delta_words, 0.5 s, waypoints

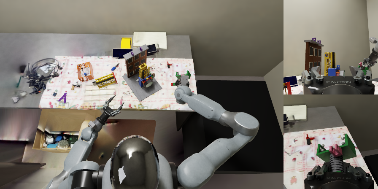R 292 1130 647, 21 69 70, 97 -3 -25, 34. L -152 1072 469, 63 -22 74, 76 1 -65, 77. Camera 1221, 0 90 43, 100 0 0

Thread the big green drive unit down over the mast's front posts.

R left 4 up 18 near 18 tipnear 10 ccw 5 tipright 19 close 34 L right 1 tipaway 1
